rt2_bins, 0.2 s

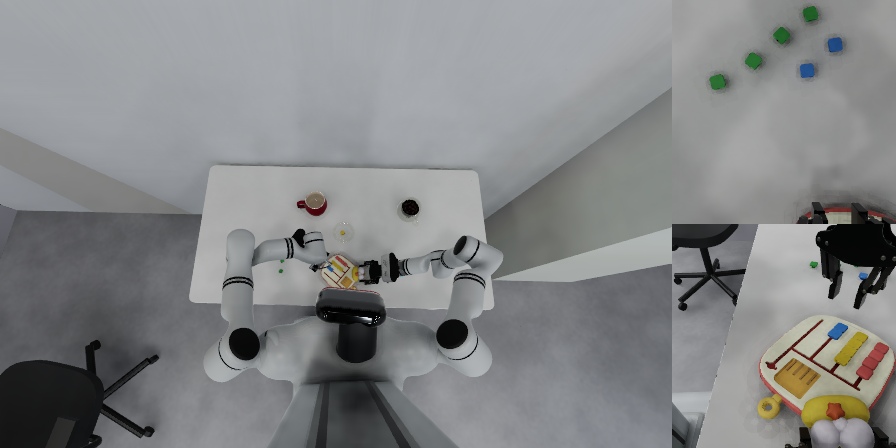R 235 -86 26, 3 70 -71, 100 -4 0, 52. L 273 80 55, 0 -2 -100, 78 -63 1, 27. Camera 46 22 1264, 30 -1 -95, -3 -100 0

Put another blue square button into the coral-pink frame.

0 128 128 128 128 128 128 64 139 148 127 130 128 136 143
